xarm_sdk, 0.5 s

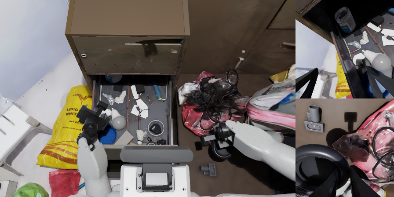R 339 -333 186, 5 -12 -99, 98 21 2, 22. L 445 259 265, 77 2 -64, -32 -85 -42, 89. Camera 24 30 1418, 39 -1 -92, 1 -100 1
right.set_servo_cartesian([339.2, -333.2, 186.1, 178.7, 7.4, 102.1])
right.set_gripper_position(204)
left.set_servo_cartesian([445.4, 258.8, 265.4, -146.9, -40.3, -43.5])
left.set_gripper_position(844)

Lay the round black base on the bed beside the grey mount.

right.set_servo_cartesian([293.1, -372.8, 161.5, 179.6, 5.9, 99.3])
right.set_gripper_position(0)
left.set_gripper_position(843)
